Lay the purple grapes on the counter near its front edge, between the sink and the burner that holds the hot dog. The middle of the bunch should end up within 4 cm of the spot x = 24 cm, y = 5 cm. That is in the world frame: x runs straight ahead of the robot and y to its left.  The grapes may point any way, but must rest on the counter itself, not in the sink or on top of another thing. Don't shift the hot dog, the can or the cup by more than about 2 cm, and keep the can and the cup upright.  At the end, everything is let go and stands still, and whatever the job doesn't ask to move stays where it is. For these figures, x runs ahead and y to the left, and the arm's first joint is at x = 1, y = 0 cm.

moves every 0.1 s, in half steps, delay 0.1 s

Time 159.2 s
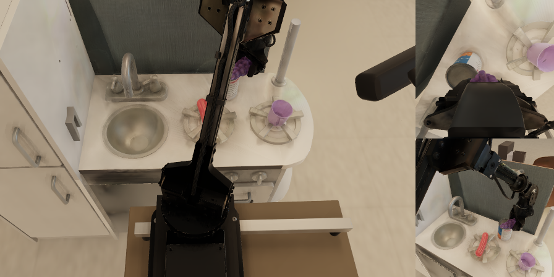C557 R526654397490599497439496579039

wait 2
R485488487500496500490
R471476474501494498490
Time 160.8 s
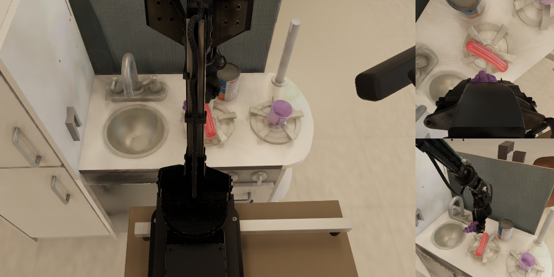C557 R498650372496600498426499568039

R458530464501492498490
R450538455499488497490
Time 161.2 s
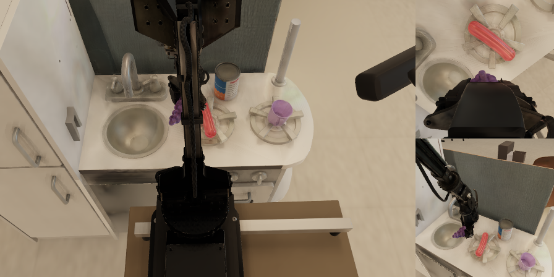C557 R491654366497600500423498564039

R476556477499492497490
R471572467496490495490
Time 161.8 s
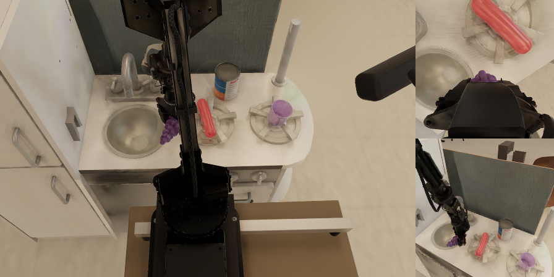C557 R486668362500600501420499560039

R495542493
R497534494
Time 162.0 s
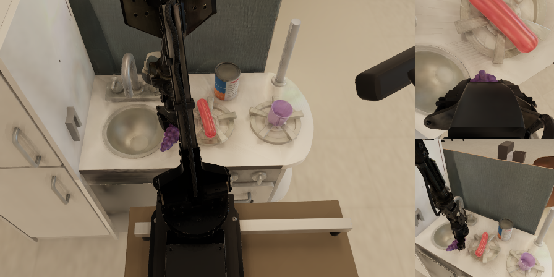C557 R486672360500600500420500560039

R499530497
R497526501
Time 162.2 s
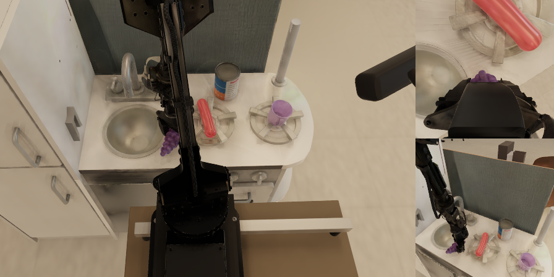C557 R486674360500600499420501559039

R498522503
R499520502
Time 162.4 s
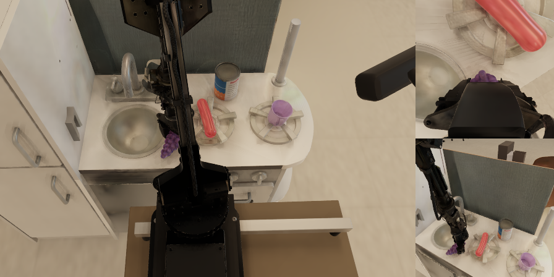C557 R486676360500600499420501559039

R499514502
R499516502
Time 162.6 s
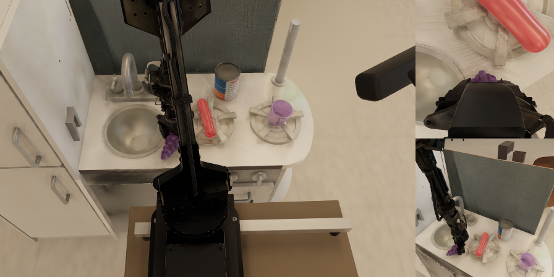C557 R486678360500600499420501559039

R498518503
R499518502
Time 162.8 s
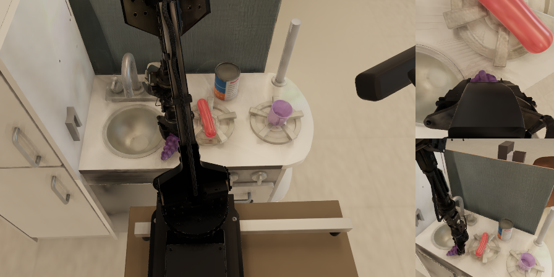C557 R486679360500600499420501559039

R499512502
R498506503
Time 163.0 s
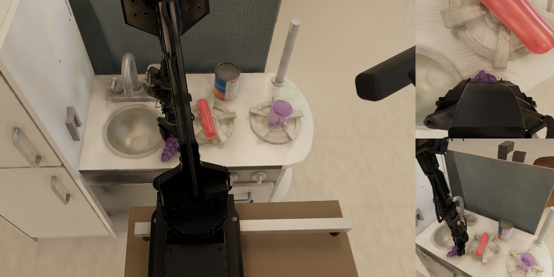C557 R486680360500600499420501559039

R498504503
R499504502
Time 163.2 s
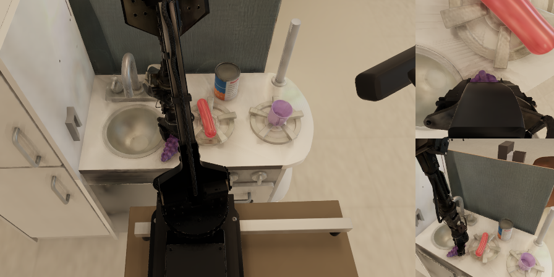C557 R486680360500600499420501559039

R499504502
R499504502
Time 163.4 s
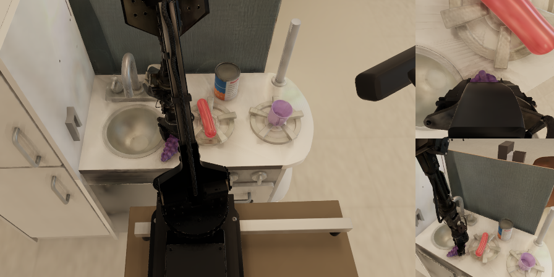C557 R486680360500600499420501559039

hold
hold
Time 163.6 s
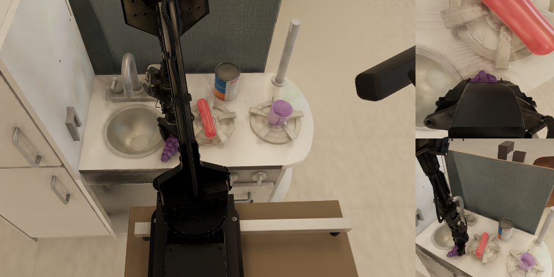C557 R486680360500600499420501559039

hold
R500500500500500500514
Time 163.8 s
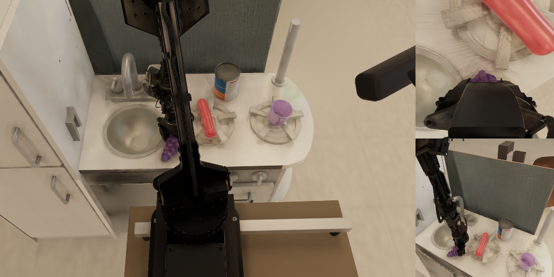C557 R486680360500600499419501559039

R500500500500502500513
R500500500500502500511
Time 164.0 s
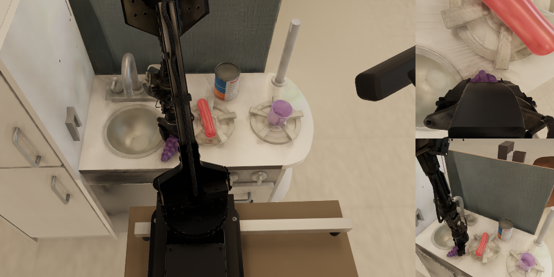C557 R486680360500600499419501559044

hold
hold
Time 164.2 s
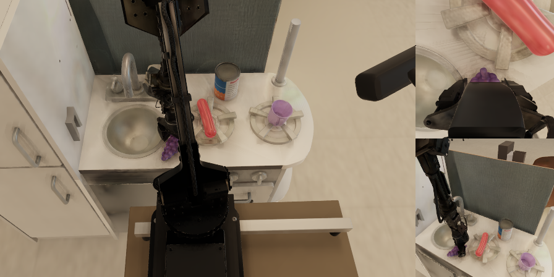C557 R486680360500600499419501559049

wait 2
R500482500
R500464500
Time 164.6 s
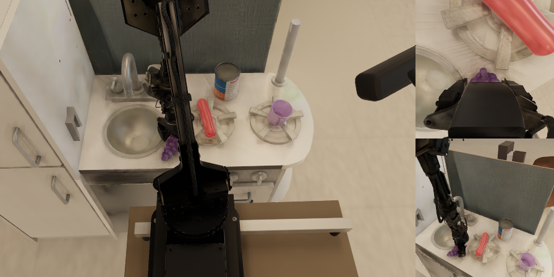C557 R486680360500600499420501559049

R499434502
R500410500
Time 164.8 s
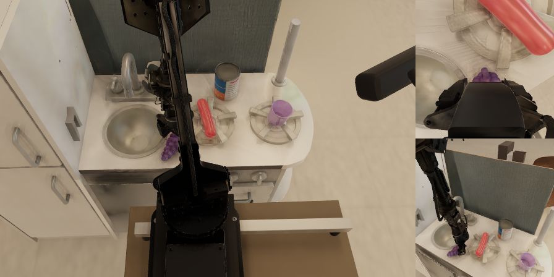C557 R485675361500600499421500561049

R500408500
R502416501
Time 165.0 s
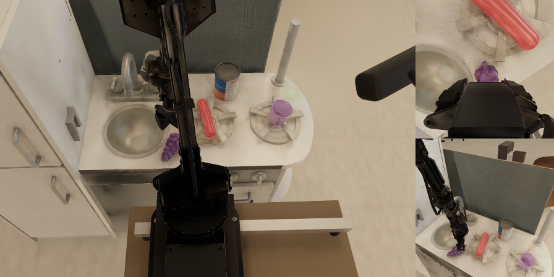C557 R485668361499600499421500561049

R501450498
R503480499
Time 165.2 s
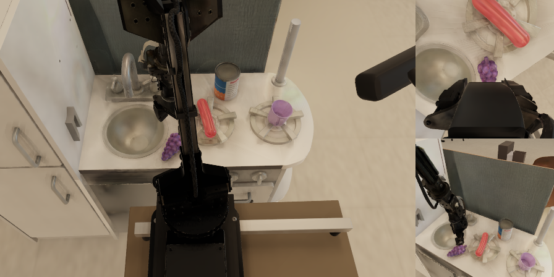C557 R485661362499600500420499561049

R504496493
R505498491
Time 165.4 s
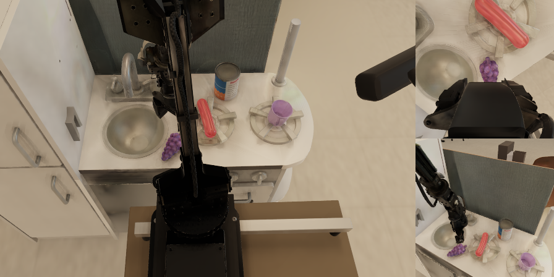C557 R485660362499600501421499561049

R504498493
R504496493
R502496497
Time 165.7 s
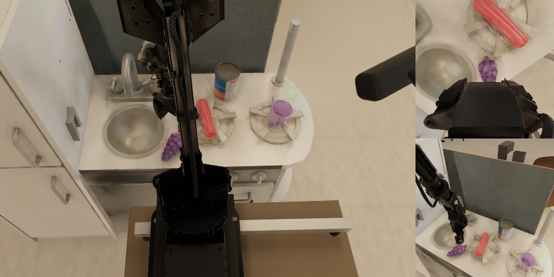C557 R485660361499600500420499560049

hold
hold
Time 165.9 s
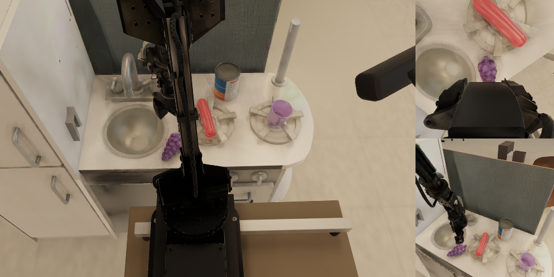C557 R485660361499600500420499560049

hold
hold
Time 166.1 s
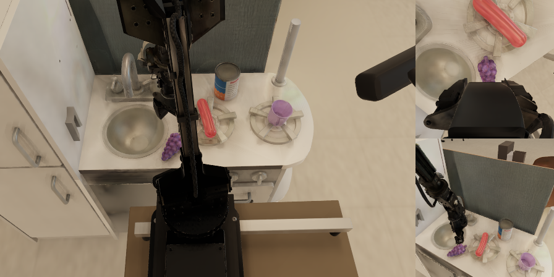C557 R485660361499600500420499560049

hold
hold
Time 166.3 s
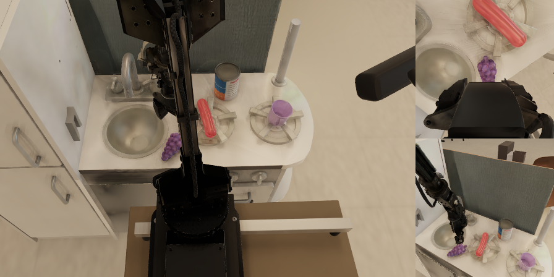C557 R485660361499600500420499560049

hold
hold
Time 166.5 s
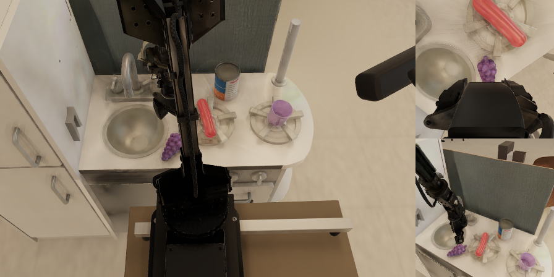C557 R485660361499600500420499560049

hold
hold
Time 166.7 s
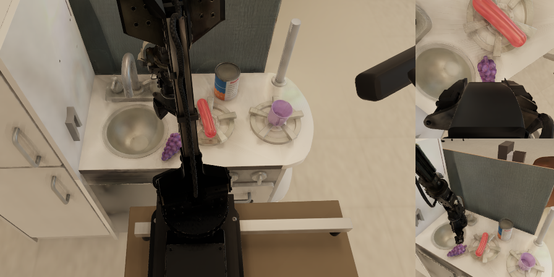C557 R485660361499600500420499560049

hold
hold
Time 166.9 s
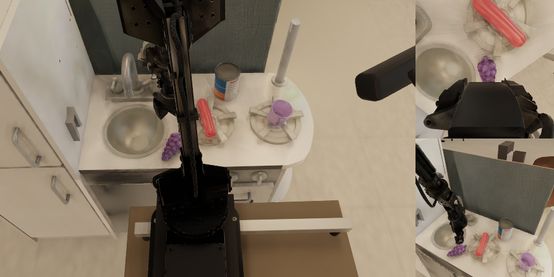C557 R485660361499600500420499560049

hold
hold
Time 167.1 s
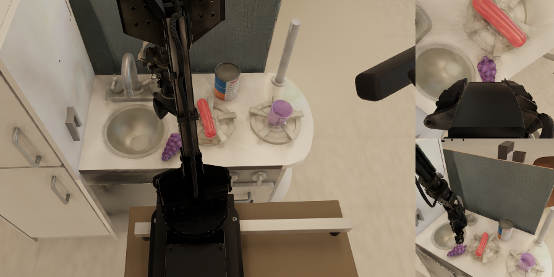C557 R485660361499600500420499560049

done
